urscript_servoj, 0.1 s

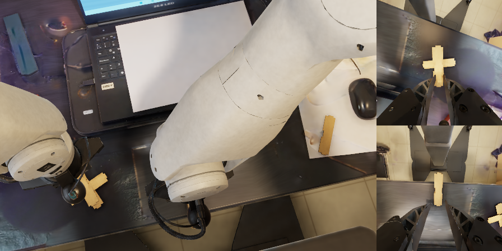R joints -154 97 128 -118 20 10 30, 220 8 53, 0 0 -100, 0 100 0, 35. L joints 147 73 -96 -118 -7 -4 -15, 301 212 50, 0 0 -100, -31 95 0, 20. Camera 102 39 817, 31 -7 -95, -23 -97 0
servoj([-2.6884, 1.6995, 2.2333, -2.0615, 0.3449, 0.1707, 0.5220]) # right
rq_move(146) # right
servoj([2.5599, 1.2657, -1.6828, -2.0509, -0.1224, -0.0632, -0.2619]) # left
rq_move(193) # left

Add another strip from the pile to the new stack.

rq_move(143) # right
servoj([2.5420, 1.2630, -1.6796, -2.0611, -0.1275, -0.0716, -0.2676]) # left
rq_move(213) # left
